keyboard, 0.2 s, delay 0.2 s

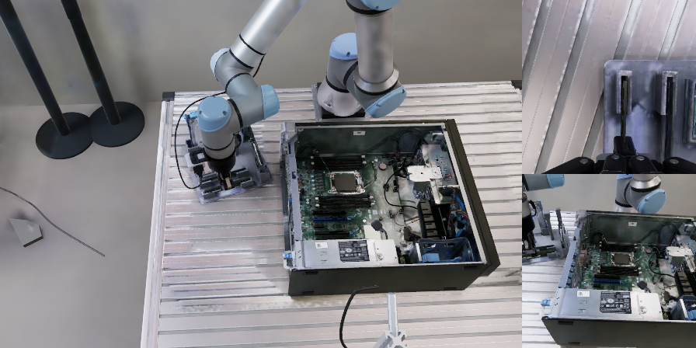R -100 1121 705, 1 100 0, -34 0 94, 3. Camera 1158, 0 83 55, 100 0 0

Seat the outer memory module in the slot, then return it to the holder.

> r16 x2
